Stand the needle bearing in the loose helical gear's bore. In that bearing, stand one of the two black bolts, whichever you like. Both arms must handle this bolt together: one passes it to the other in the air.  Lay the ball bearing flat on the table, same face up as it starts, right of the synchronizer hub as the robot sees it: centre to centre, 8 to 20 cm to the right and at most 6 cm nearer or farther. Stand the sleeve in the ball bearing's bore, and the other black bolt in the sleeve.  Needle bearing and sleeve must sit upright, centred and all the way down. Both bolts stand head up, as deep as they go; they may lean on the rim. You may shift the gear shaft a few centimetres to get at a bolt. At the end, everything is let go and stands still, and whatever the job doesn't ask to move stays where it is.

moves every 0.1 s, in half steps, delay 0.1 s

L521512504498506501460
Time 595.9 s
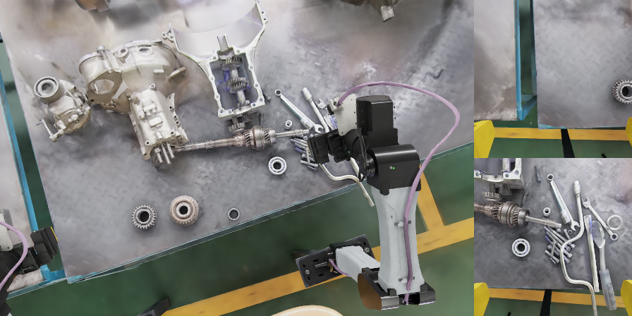C578 R554721309483588545593500536095 L388720250485587547595499531094

L542524509497512500460
L564534512496516501473
L572532513500518503495
L560522513502514506500
L557522513504512505500
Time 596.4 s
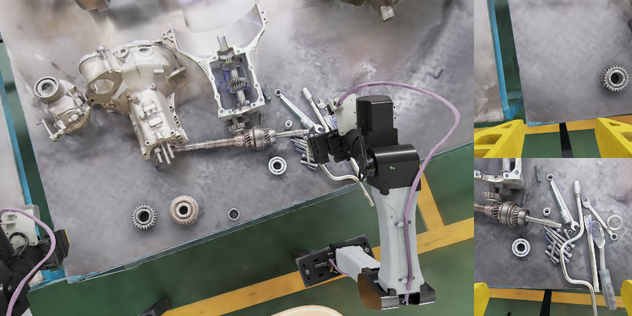C578 R554721309483588545593500536095 L400728252493590543598499518050

L558524517502512506500
L566530518501514504500
L569530519501514504500
L567530520502512503500
L567530520502512503500
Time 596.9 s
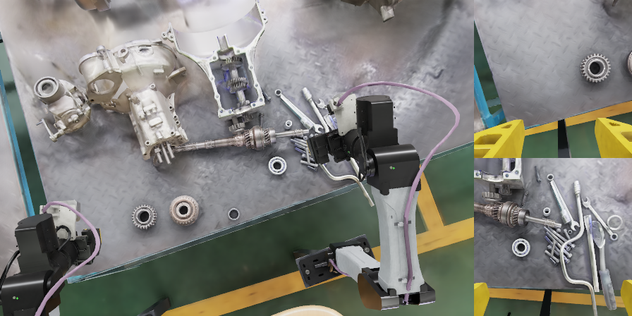C578 R554721309483588545593500536095 L414735254497592540600501505050

L567530520502514503500
L568532521502514503500
L568536524501514502500
L569540526500514503500
L569542526497514502500
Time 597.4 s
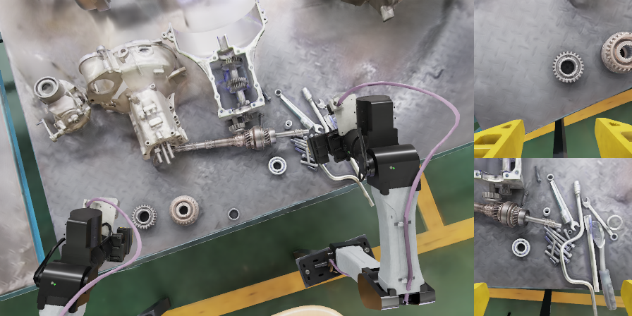C578 R554721309483588545593500536095 L430743257502592538600502490050

L571542525498514504500
L571540525500514503500
L572542523498514501500
L572542526498514501500
L574542525498516501500
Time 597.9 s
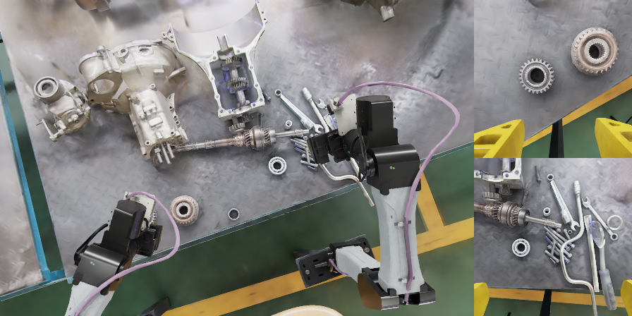C578 R554721309483588545593500536095 L445752260506594534597503476050

L575544524498516501500
L575542524498516501500
L575542524497518502500
L578540524498518501500
L580534527500518500500
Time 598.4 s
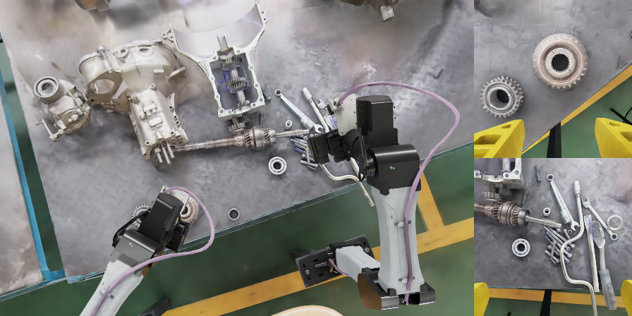C578 R554721309483588545593500536095 L460762262508596528593503463050

L586526531502520499500
L587524533502520496500
L587528530500522497500
L586530525499522496500
L588532524498524497500
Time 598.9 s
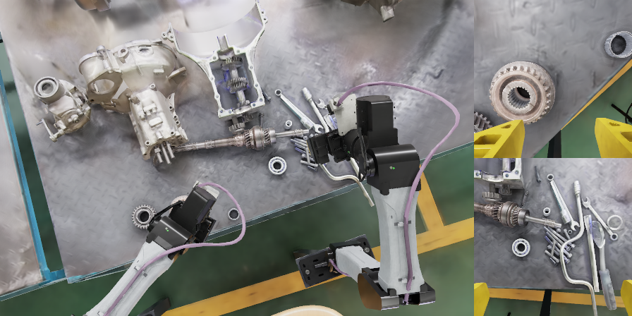C578 R554721309483588545593500536095 L475771266510597524587503451050

L582528523498522497500
L563520518499518498500
L551518515499516498500
L540518510499514498500
L540518510499514498500
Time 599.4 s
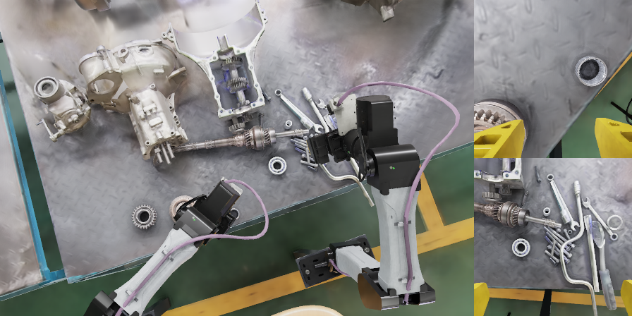C578 R554721309483588545593500536095 L487777269512597520581502442050

L536520508499514498500
L533516508499512498500
L529512508500510497500
L529508508500510497500
L528508507500508497500
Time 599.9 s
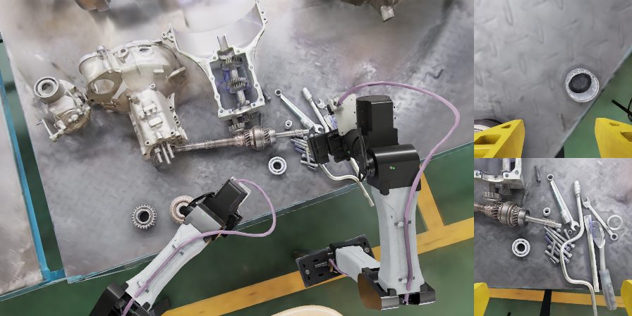C578 R554721309483588545593500536095 L491782270513597518578501437050

L528510507499508498500
L525510506499508498500
L521506504499508498500
L515502504499506498500
L514498502
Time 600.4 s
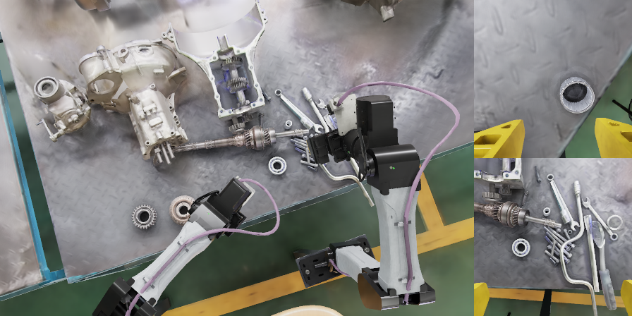C578 R554721309483588545593500536095 L493783271514598517576501436050

L512498503
L511500502
L511500502
L510502500
L506502498
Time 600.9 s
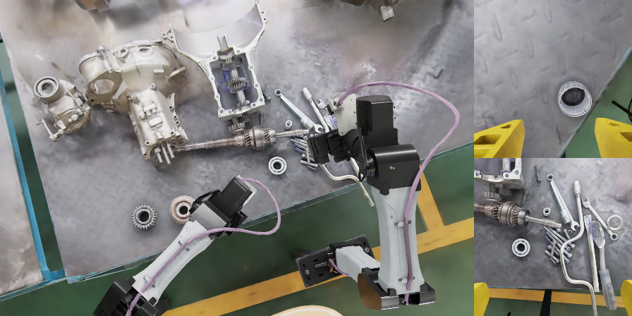C578 R554721309483588545593500536095 L495783271515597518576500435050

hold
hold
hold
hold
L505516494
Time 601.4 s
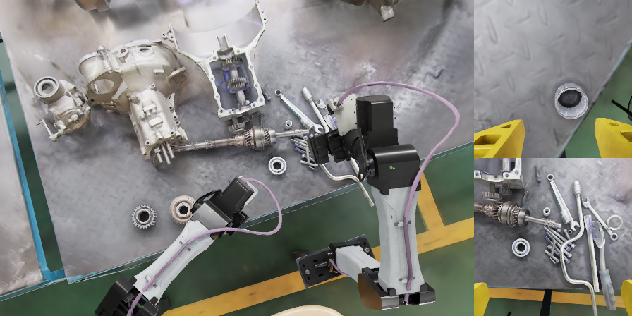C578 R554721309483588545593500536095 L495783271515597517575500434050

L510530490
L512534489
L509540488
L503540490
L499538496
L499534496
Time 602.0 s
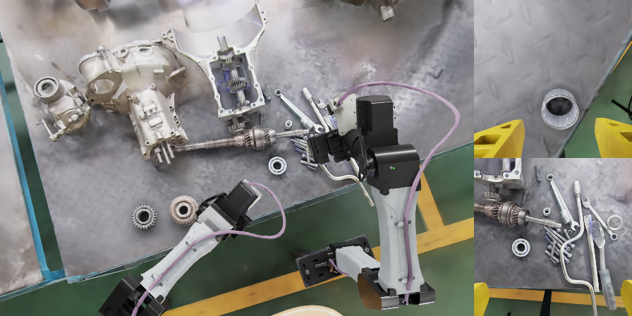C578 R554721309483588545593500536095 L498788269515597517574500432050

L498532497
L498532497
L495532496
L495530496
L495524496
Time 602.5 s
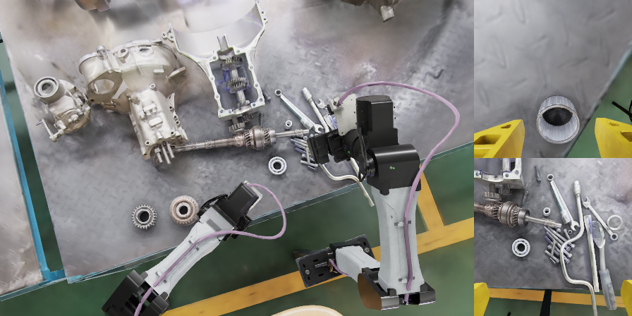C578 R554721309483588545593500536095 L498792269516597517574500432050

L493518498
L494516495
L492514496
L491514494
L491514494
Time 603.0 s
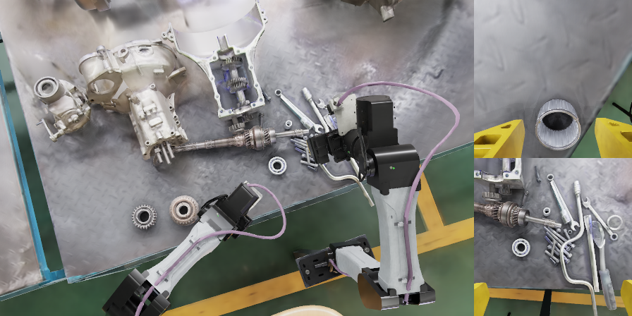C578 R554721309483588545593500536095 L498793269516597517574500433050

L494512495
L496504498
hold
hold
hold
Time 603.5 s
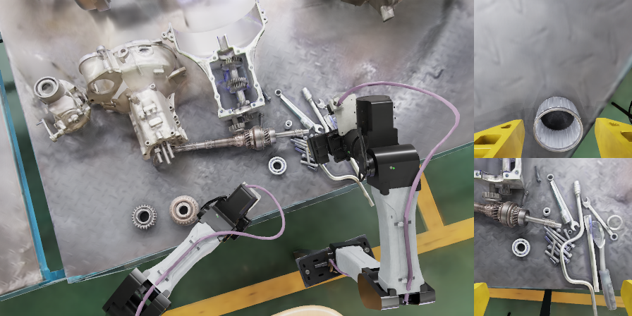C578 R554721309483588545593500536095 L498794269515597516575499434050

hold
L500498500500500500470
L500498500500500500470
L500498500500500500483
L500498500500500500490
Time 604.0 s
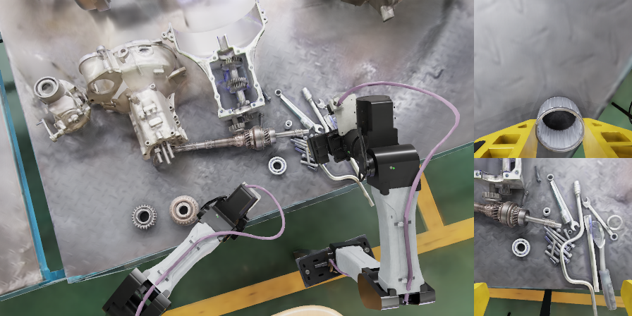C578 R554721309483588545593500536095 L498794269515597517575500434030

L500498500500500500490
L500498500500500500490
L500490500
L500478500
L500462500
L500446500
L482418503502492499490
L466394505505484496490
L439396505506478495490
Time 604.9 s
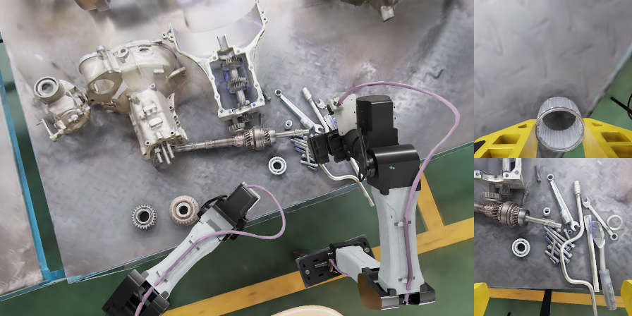C578 R554721309483588545593500536095 L496790267512598514576500435030

L422408509506476495490
L403434510505476496490
L421464504501482502490
L423474497500484503490
L424472499503484500490
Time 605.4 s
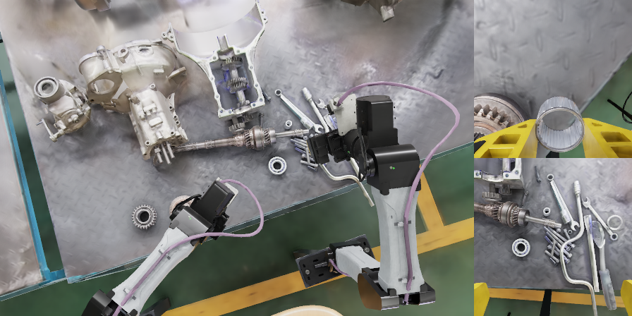C578 R554721309483588545593500536095 L482779268512598517584500445030

L410466497503480498490
L426462505505484496490
L429462505505484496490
L430466503503486498490
L412468496502484499490
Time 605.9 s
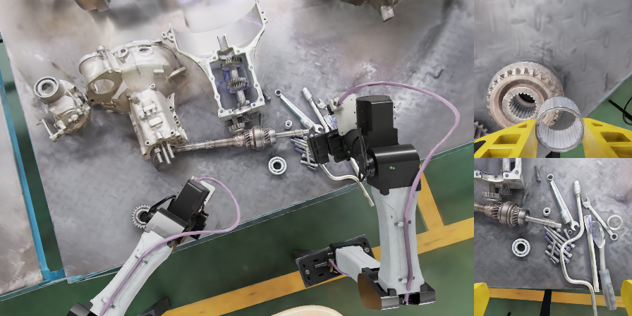C578 R554721309483588545593500536095 L469776268510598519589500455030

L429470498502488499490
L432468496503490498490
L429470495503490498490
L412470493502486499490
L432472496502490499490
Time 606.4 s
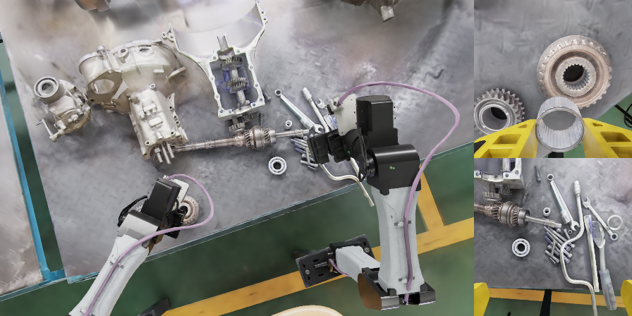C578 R554721309483588545593500536095 L454773268507598520594500465030

L434480495503490498490
L430494493502490499490
L418498491502486499490
L437494499503490498490
L467506502506494498490
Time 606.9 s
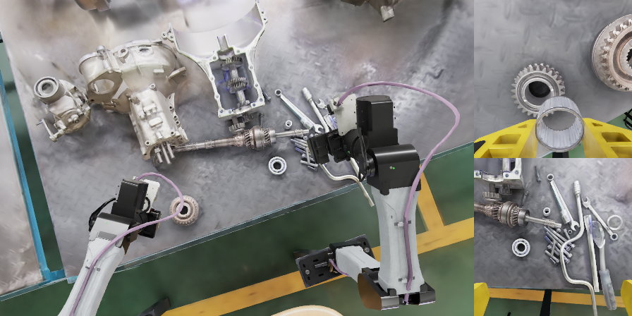C578 R554721309483588545593500536095 L439773266504598519597500477030

L491516504508498497490
L495526504508496497490
L494520509508494497490
L496514515510494497490
L496508515510492497490
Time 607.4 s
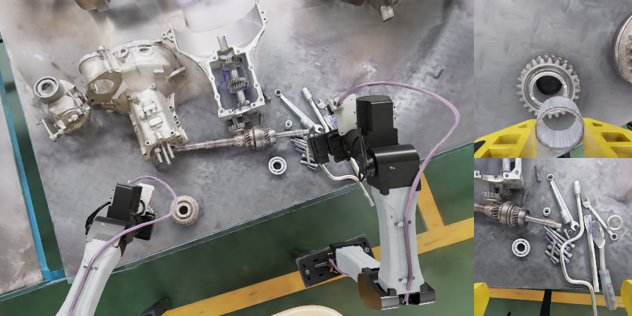C578 R554721309483588545593500536095 L436779265503598518598500479030

L495510514508492497490
L496510511506492498490
L496512511506494498490
L494516509503494498490
L493512508503494498490
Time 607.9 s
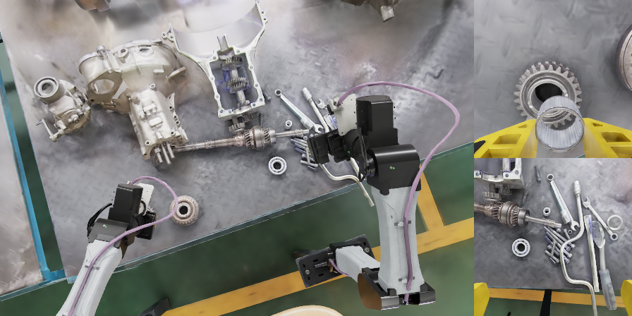C578 R554721309483588545593500536095 L437782266504598521598500482030

L494506509
L493502508
L493500508
L494502505
L494502505
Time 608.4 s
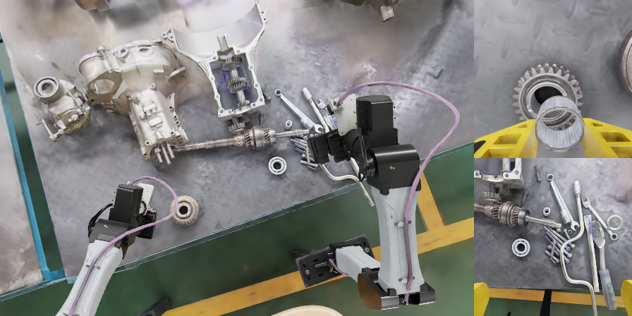C578 R554721309483588545593500536095 L436782266504598522599500483030

L495502504
hold
hold
hold
hold
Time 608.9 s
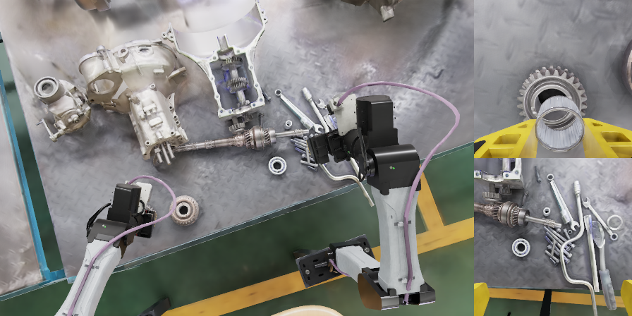C578 R554721309483588545593500536095 L436783267504597522599500485030

L496506498
L492510499
L489512498
L490510500
L496510501
L501512502
L504510502
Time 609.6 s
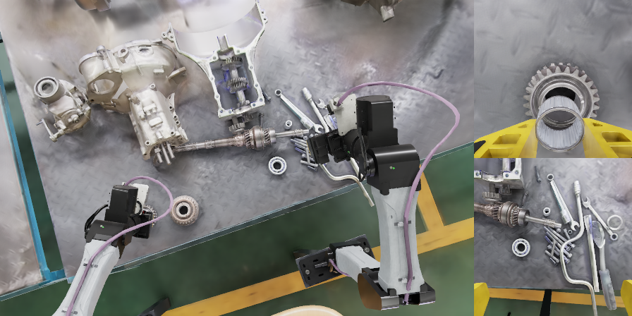C578 R554721309483588545593500536095 L433785266503598522599500487030

L502506503
L502500503
L504498502
hold
hold
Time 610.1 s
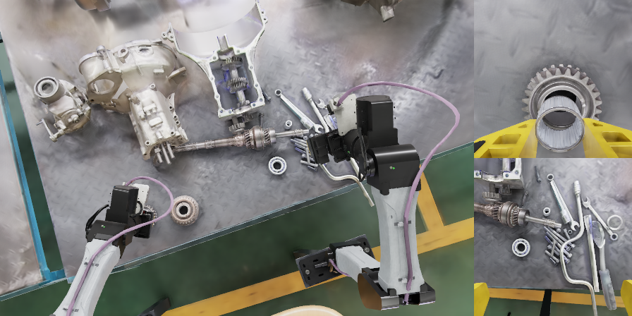C578 R554721309483588545593500536095 L433786266503597522599500486030

hold
hold
L506498501
L506498501
L506498501
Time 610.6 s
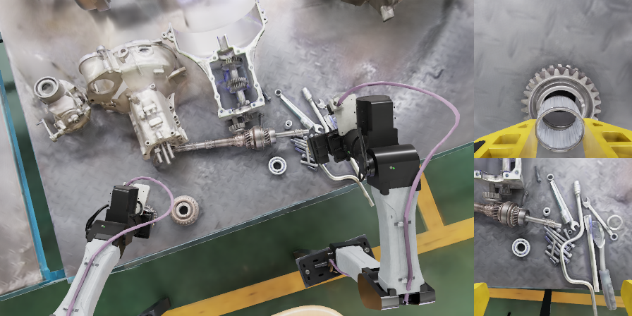C578 R554721309483588545593500536095 L434786266504597522599500485030

L504498502
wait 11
L504496502
L506496501
L504498499
hold
hold
hold
L497500500
L494502499
L494504499
L496506498
L497510500
L497512500
L497518500
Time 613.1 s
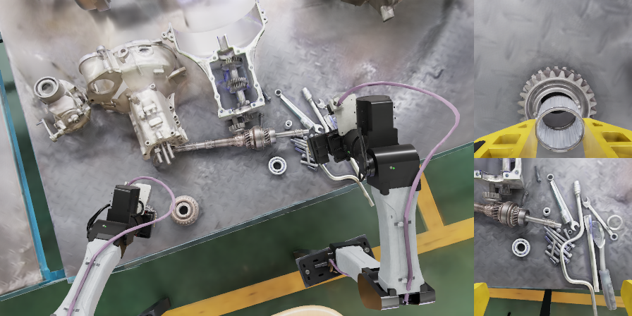C578 R554721309483588545593500536095 L435786267504597522599499485030

L498522501
L497522500
L496518495
L495516494
L496514491
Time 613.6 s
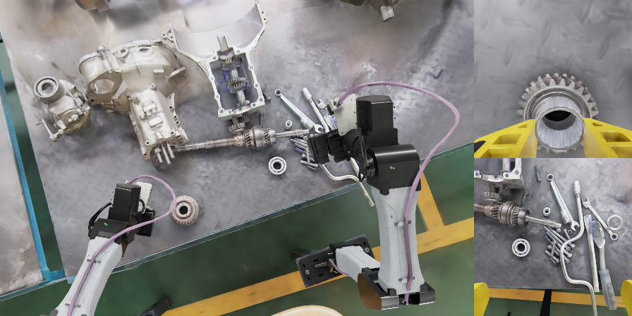C578 R554721309483588545593500536095 L435787268504597523599499485030

L496514491
L496514491
L496514491
L496512488
L498512487
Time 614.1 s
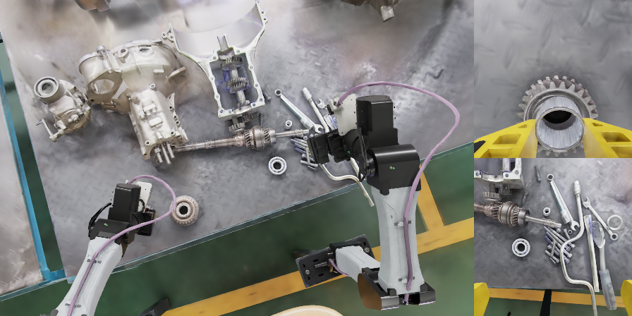C578 R554721309483588545593500536095 L435787268504597524599499485030

L498512487
L498512487
L496512488
L496512488
L498512487
L498502487
L496492485
L496492485
L496492485
L496492485
L496492485
L496492485
L499492488
L500494493
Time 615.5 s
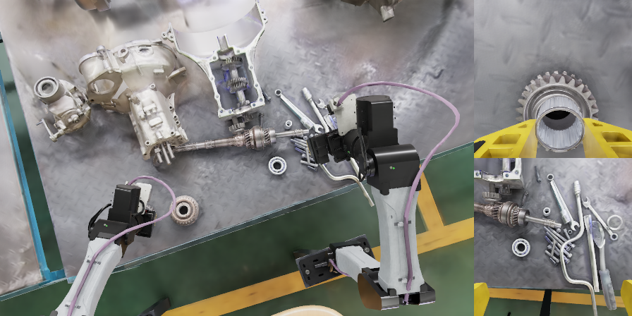C578 R554721309483588545593500536095 L435787267504597522599499485030

L500492500
L501492504
L500494507
L501494512
L501494512
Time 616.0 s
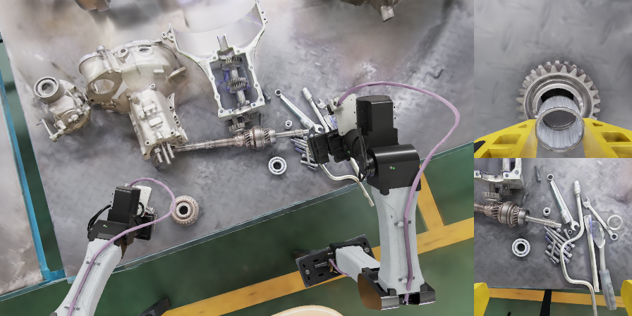C578 R554721309483588545593500536095 L434787265504598520599500485030

L502494513
L501494512
L503496510
L502496509
L500496507
L501498504
hold
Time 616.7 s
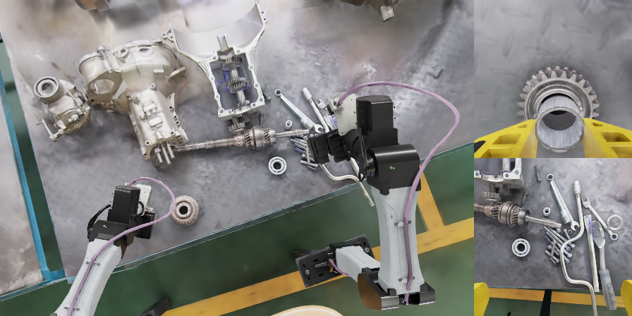C578 R554721309483588545593500536095 L434787266504598522599499485030

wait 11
L498498497
L496494495
L498494494
L498494494
L498498494
L498500494
L498500494
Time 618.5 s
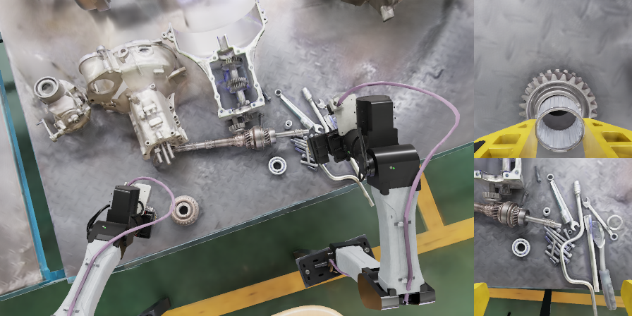C578 R554721309483588545593500536095 L435786267504597523599499485030

L498500494
L498500494
hold
hold
hold
hold
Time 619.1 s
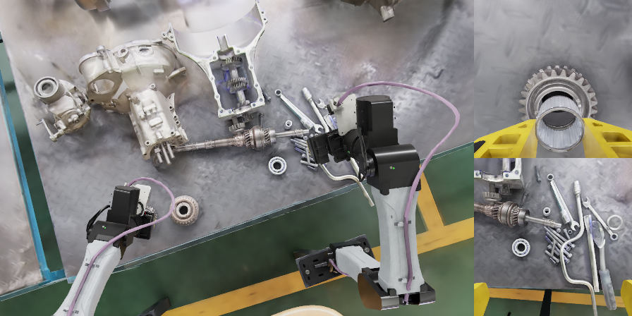C578 R554721309483588545593500536095 L434786266504597522599499485030

L498502501
L497504500
L497506500
L497508500
L498510501
L498514501
L498520501
L498526501
L497528500
L496528495
L496528491494500502490
L496528488494500502490
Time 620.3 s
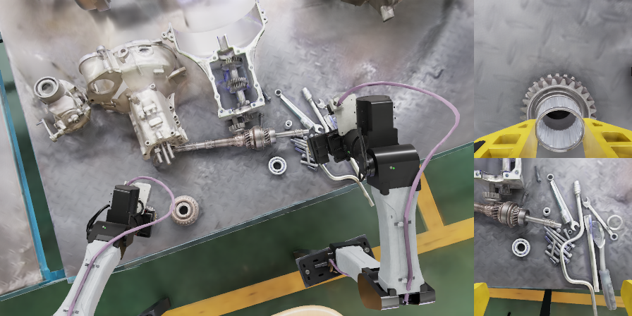C578 R554721309483588545593500536095 L435785268504597525599499485030

L496528488492500503490
L496528488491500502490
L497524490493500500490
L498518491
L498512494
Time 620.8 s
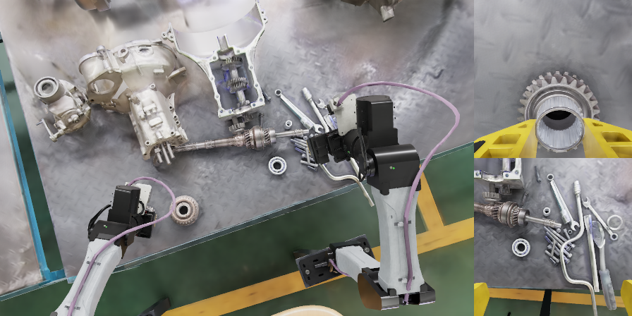C578 R554721309483588545593500536095 L435787267504597523599499485030

L498512494
L498512494
L498512494
L498512494
L498512494
L498512494
L498512494
L498510494
L498512494
L497502492
L497492490
L498492491
L498492491
L498492491
L498492491
L498492491
L498492491
L498492494
L498492497
L500492503
L500490507
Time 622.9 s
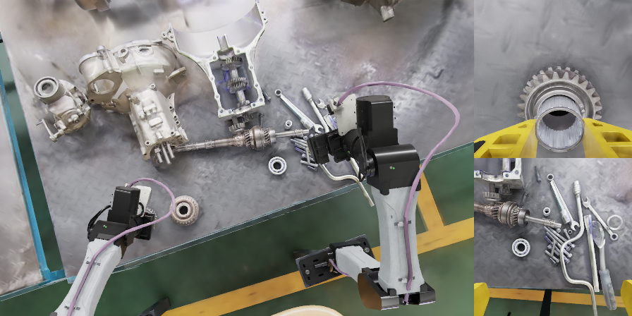C578 R554721309483588545593500536095 L434788265504598520599499485030

L500490507
L502492509
L502492509
L501494512
L501494512
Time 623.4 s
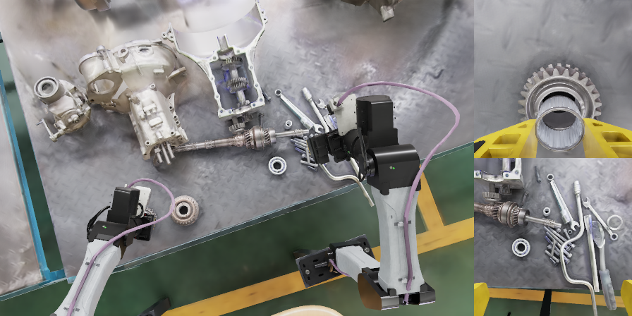C578 R554721309483588545593500536095 L434787264504598520599499485030

L501496512
L502498509
L502498506
L501498504
hold
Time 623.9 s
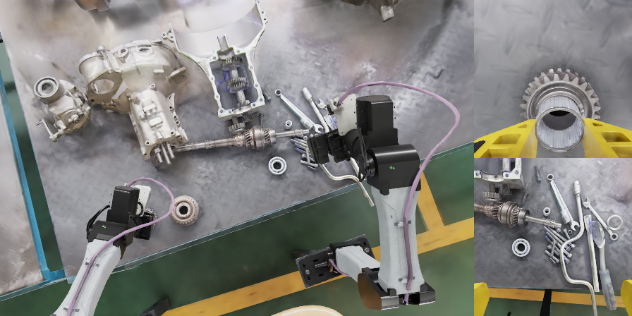C578 R554721309483588545593500536095 L434787266504598521599499485030

hold
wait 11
L501498494
L500494490
L500496490
L500500490
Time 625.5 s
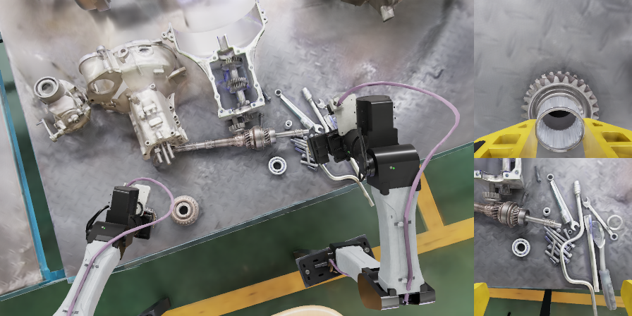C578 R554721309483588545593500536095 L434785266504597523599499485030

L500506487
L500510487
L500510487
L500510487
L500508487
L500508490
